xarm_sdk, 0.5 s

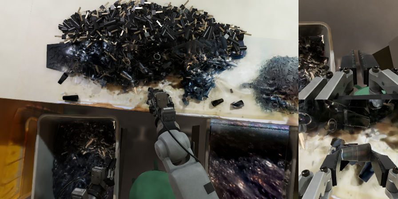R 841 -67 41, 63 13 -76, 21 -98 0, 43. L 560 87 13, 60 -23 -76, -2 -96 27, 6. Camera 684 -36 947, 14 0 -99, 9 -100 1
right.set_servo_cartesian([840.6, -67.4, 41.3, 179.9, -40.1, 12.1])
right.set_gripper_position(363)
left.set_servo_cartesian([559.7, 87.2, 12.9, 160.2, -35.9, 10.7])
left.set_gripper_position(51)

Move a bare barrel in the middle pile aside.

right.set_servo_cartesian([864.1, -100.0, 65.0, 177.3, -40.6, 13.7])
right.set_gripper_position(0)
left.set_servo_cartesian([522.1, 16.1, -10.0, 154.4, -37.4, 7.0])
left.set_gripper_position(0)
